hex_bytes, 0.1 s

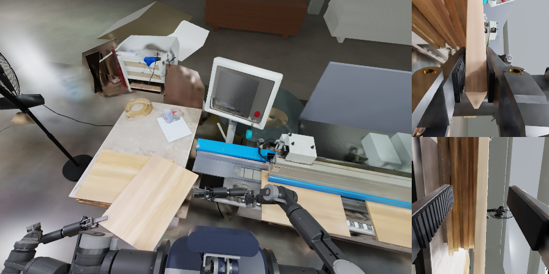R -38 1159 493, -100 0 -4, 0 -100 0, 58. L -524 1148 338, 94 -1 35, -1 -100 0, 17. Camera 1288, 2 78 63, 100 -2 0

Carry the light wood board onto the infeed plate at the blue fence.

7F37F98347FA7FB8033438027F27FC800800800FFF
